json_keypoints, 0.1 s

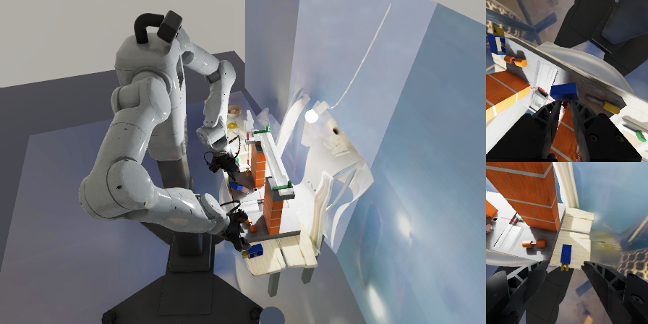R 270 -305 131, 51 21 -84, 39 -92 1, 60. L 239 -7 111, 36 -14 -92, -54 77 -33, 14. Camera 272 -894 1058, -1 73 -69, 100 1 0
{"right": {"points": [209.7, -330.3, 231.4, 254.8, -268.4, 130.7, 285.9, -342.0, 131.1]}, "left": {"points": [196.3, 10.2, 221.6, 229.8, 6.2, 105.3, 248.1, -19.7, 116.2]}}

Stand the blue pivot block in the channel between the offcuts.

{"right": {"points": [209.6, -330.4, 231.3, 254.7, -268.5, 130.6, 285.9, -342.2, 131.1]}, "left": {"points": [223.2, -29.8, 211.2, 273.9, -32.5, 102.0, 280.4, -50.6, 107.3]}}
